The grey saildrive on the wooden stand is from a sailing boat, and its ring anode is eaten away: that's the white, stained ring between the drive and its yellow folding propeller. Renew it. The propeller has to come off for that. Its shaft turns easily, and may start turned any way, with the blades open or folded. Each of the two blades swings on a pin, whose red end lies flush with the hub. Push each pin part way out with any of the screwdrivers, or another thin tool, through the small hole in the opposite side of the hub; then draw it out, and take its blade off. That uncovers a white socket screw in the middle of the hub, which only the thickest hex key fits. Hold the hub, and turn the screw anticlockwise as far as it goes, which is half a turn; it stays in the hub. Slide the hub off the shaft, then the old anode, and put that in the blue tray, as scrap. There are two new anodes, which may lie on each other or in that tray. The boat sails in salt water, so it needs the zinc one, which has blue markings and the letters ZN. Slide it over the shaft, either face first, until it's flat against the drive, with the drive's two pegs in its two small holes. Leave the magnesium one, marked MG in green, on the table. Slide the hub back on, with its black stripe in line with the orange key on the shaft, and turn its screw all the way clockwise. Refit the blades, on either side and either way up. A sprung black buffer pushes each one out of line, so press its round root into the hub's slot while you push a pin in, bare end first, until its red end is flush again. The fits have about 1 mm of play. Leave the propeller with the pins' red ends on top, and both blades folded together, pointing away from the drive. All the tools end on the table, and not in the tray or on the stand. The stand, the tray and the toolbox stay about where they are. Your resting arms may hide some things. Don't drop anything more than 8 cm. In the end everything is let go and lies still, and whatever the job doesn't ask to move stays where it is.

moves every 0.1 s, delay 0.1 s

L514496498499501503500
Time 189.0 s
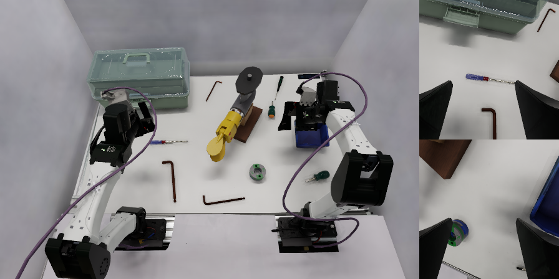C559 R570704383463580548593533517082 L434679376494546589597482516081

L528491495499503506500
L538487494498503508500
L537480495499501510500
L531476498501497510500
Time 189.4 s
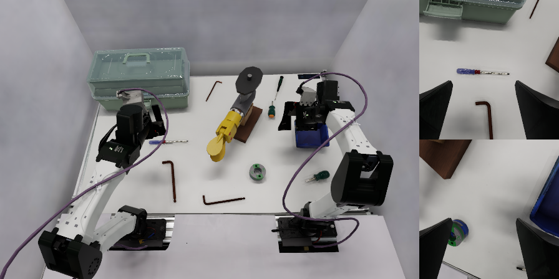C559 R570704383463580548593533517082 L447679374499549587599490506081

L527479498501496511500
L527483498501496512500
L528484499500496513500
L528484500501496513500
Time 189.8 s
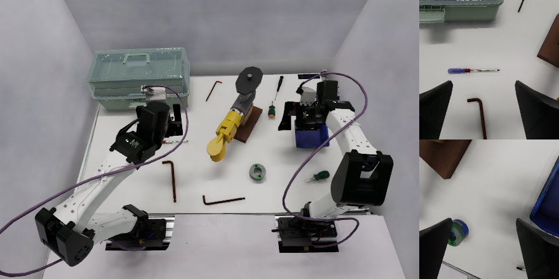C559 R570704383463580548593533517082 L459677373498550586600500502081

L529486501501497513500
L529488501501497514500
L528488501501498514500
L530489503501499514500
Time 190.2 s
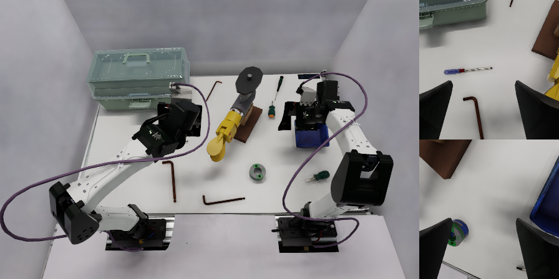C559 R570704383463580548593533517082 L473676373496552586599514496081

L531491503501499515500
L529491503501499515500
L531493504501500516500
L530495504500501517500
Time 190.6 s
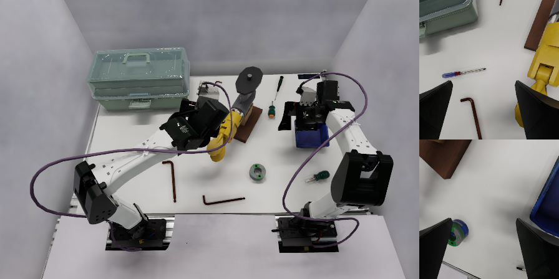C559 R570704383463580548593533517082 L488676374493553585595529490081

L526495505501500516500
L528498505500502518500
L528500506500503520500
L524498506501503519500
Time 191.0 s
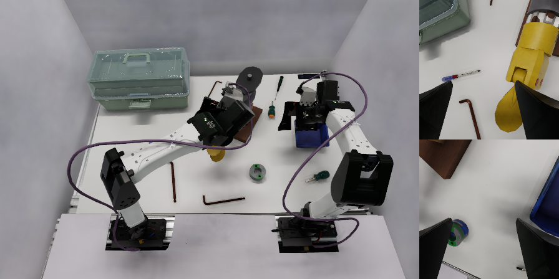C559 R570704383463580548593533517082 L501678376490554584590541484081

L524502507500503520500
L524503507500504521500
L520500508501503519500
L520506509501504520500
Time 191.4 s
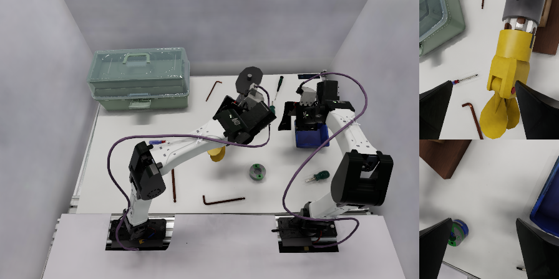C559 R570704383463580548593533517082 L513682378487554583582553478081

L516508509500504521500
L515506511501504519500
L510508511501503518500
L503506509501503516500
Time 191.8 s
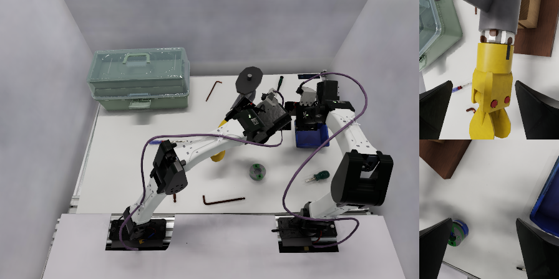C559 R570704383463580548593533517082 L520689381484554582571564472081

L500502509502502514500
L498498508503501511500
L498496508503501509500
L497496508503500509500
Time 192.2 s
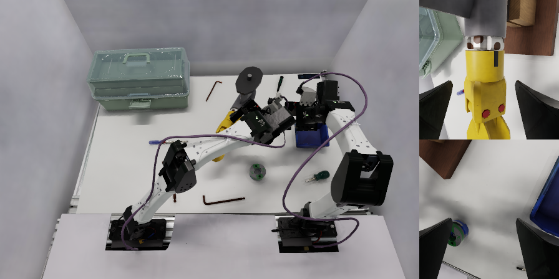C559 R570704383463580548593533517082 L522692383482554582564570468081

L498496508503500508500
L499496507503500508500
L497498506503500508500
L496496505503499507500
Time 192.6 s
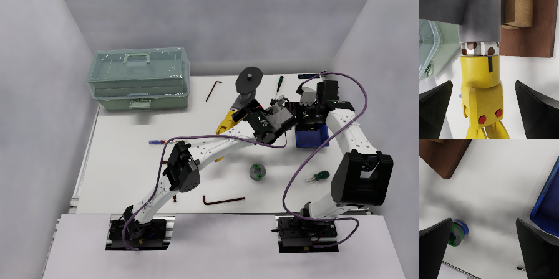C559 R570704383463580548593533517082 L524694384482554582561572466081

L495493504504499506500
L495491504504498504500
L493490503504498504500
L493490503504498503500
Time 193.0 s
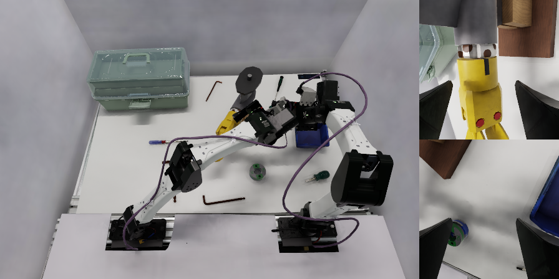C559 R570704383463580548593533517082 L524695385481554582559573465081

L494490503504498503500
L494491503503498503500
L496492502503499502500
L497497501
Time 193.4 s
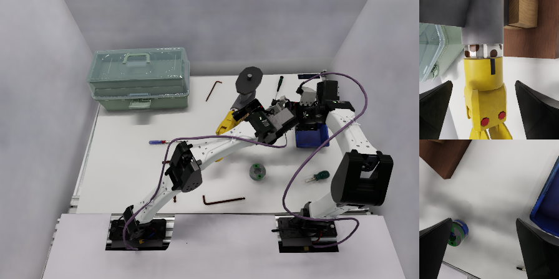C559 R570704383463580548593533517082 L524692385479551583558575469081

L498501500
L499502500
L499503499
L499503499
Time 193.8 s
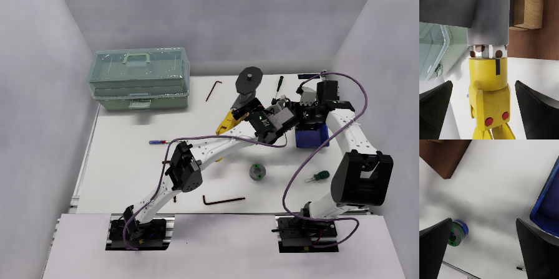C559 R570704383463580548593533517082 L523692386478550584557576469081

hold
L502496500
L502493501501500497500
L502493501
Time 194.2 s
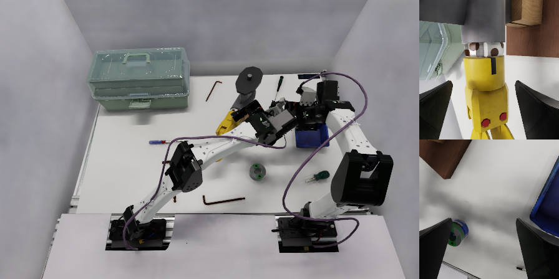C559 R570704383463580548593533517082 L523694385477550583556577468081

L501494500
L501494500
L501494500
L501494500
L501494500
L501495500
L500497500
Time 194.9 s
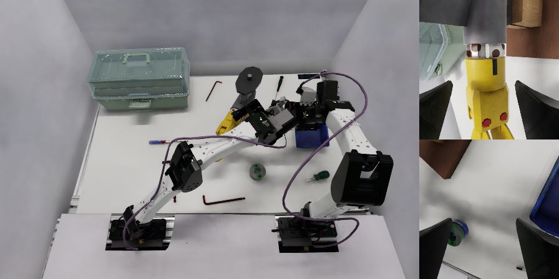C559 R570704383463580548593533517082 L523693386478550584557576469081

hold
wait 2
L496499503499499499500
L493498507499498498500
L488503509
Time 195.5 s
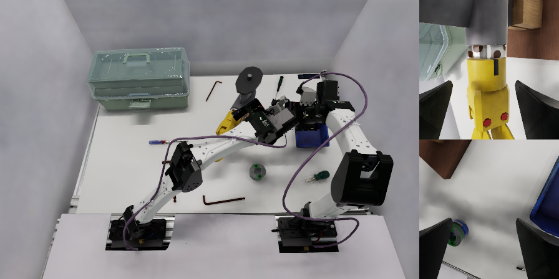C559 R570704383463580548593533517082 L523693386478550584557576469081

L485509511
L484516510500500497500
L489519510500501497500
L494517509
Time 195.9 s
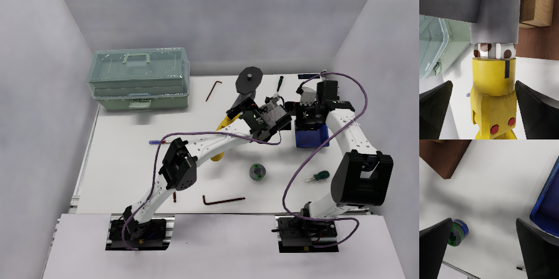C559 R570704383463580548593533517082 L518695388478551583560574470081

L494516511
L492518511
L491516509
L492513507
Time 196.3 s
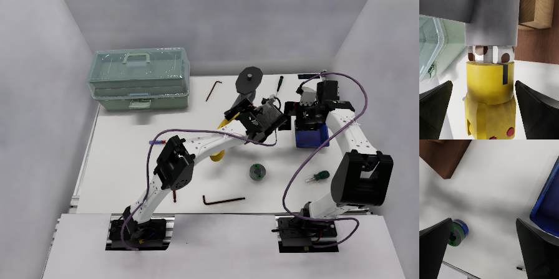C559 R570704383463580548593533517082 L516698390478551583560574471081

L496509505500501499500
L500507501
L502507499500501502500
L504507498499501503500
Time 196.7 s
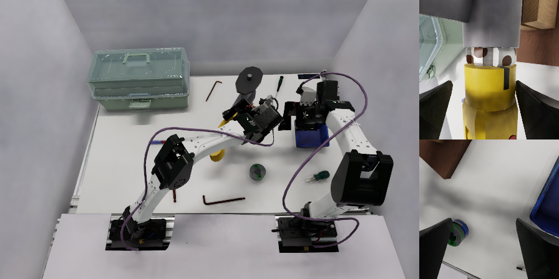C559 R570704383463580548593533517082 L515699391479550584561574471081

L503507498499501503500
L502507498499501503500
L501507499499501503500
L501507499499501503500
L501507499499501503500
L501507499499501503500
L501507499499501503500
L501507499499500503500
L501507499
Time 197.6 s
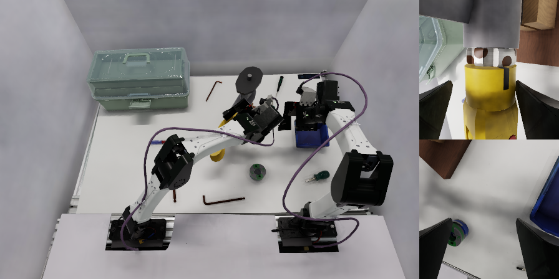C559 R570704383463580548593533517082 L516699391479550584561574471081

L500507500
L500507500
L500507500
L500504500
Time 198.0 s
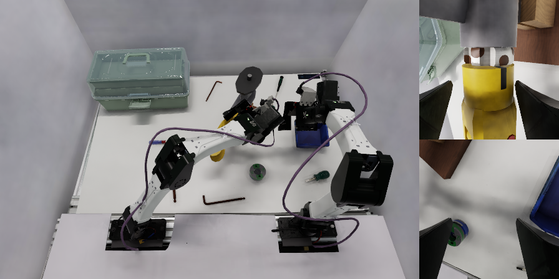C559 R570704383463580548593533517082 L516701391478551583559575470081

hold
L500498501
L500498501
hold
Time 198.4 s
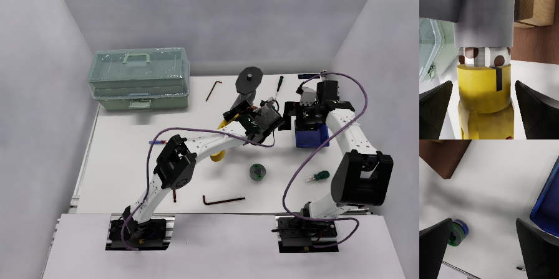C559 R570704383463580548593533517082 L516701391478551583558576470081

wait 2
L502500498501501499500
L504500497
L503500497
L502500497
hold
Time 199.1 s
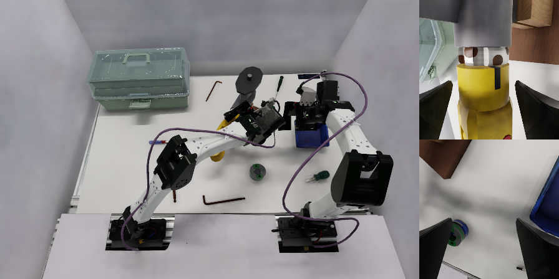C559 R570704383463580548593533517082 L517701390478550584558576470081

hold
hold
hold
L499501500500500499476
L499501499500500499476
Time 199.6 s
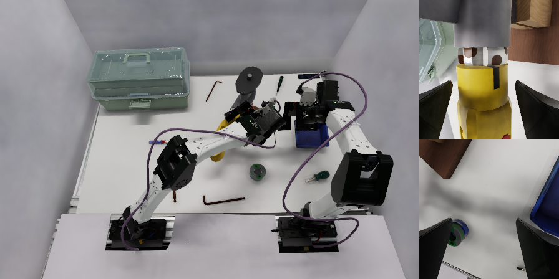C559 R570704383463580548593533517082 L517701390479550584558575470075

L499500499500500500483
L499499499500500499495
L499499499499501499495
L499499499499501499495
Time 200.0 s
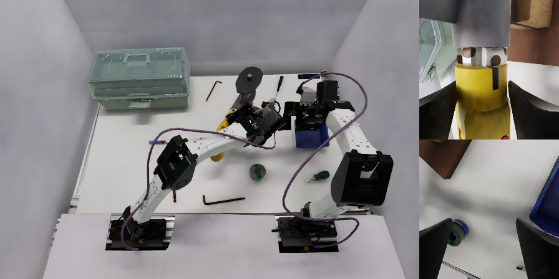C559 R570704383463580548593533517082 L517701390478549584558576471063

L499499499499501500505
hold
R497504514502504496470 L496498502499499498500
R494507529503509492470 L493496505499498497500
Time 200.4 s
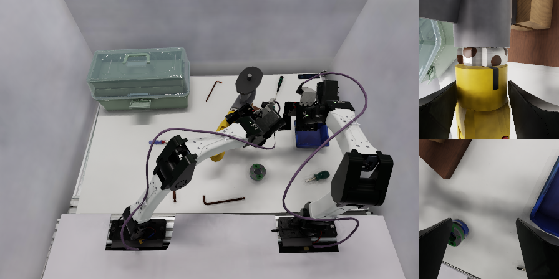C559 R570705383464580548593532517073 L517701390479549585559576471063

R493508535504510491479 L493495506499497496500
R494507546506514489500 L494495505496497490500
R499500555510517488500 L494495505494498486500
R501493556512517489500 L494495505493498484500
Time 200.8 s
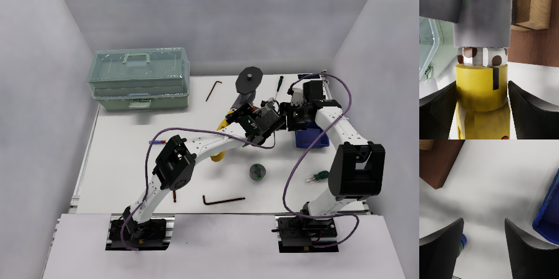C559 R566711388474584547596524511052 L517701390480551584562573470063

R499493558513517488500 L495495505492498482500
R499494559513518488500 L495495505492498482500
R499493555513517489500 L495495505493498483500
R499497555513517489500 L495495505492498482500
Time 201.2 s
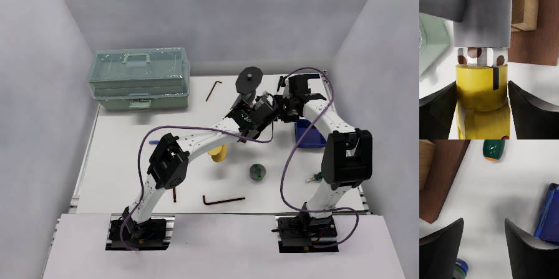C559 R564714401489584553599512501052 L517701390489561579572559464063

R501499554512518489500 L495495505491498480500
R502495548512515491500 L495495505493498483500
R502504544511513493500 L495495505492498482500
R504510538510511494500 L495494505491498481500
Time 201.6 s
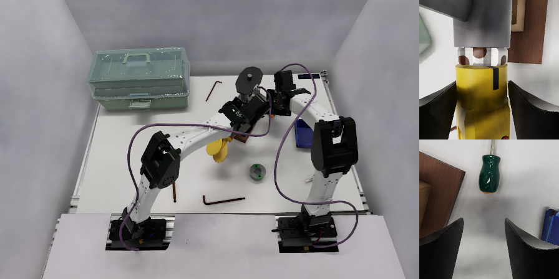C559 R563720413506582557599501489052 L517702390502569572581541459063

R504505533510509496500 L495494505493498484500
R501498527509506498500 L495494505492498482500
R500487521510504499500 L495494505491498481500
R499481519510503500500 L496494505490499478500
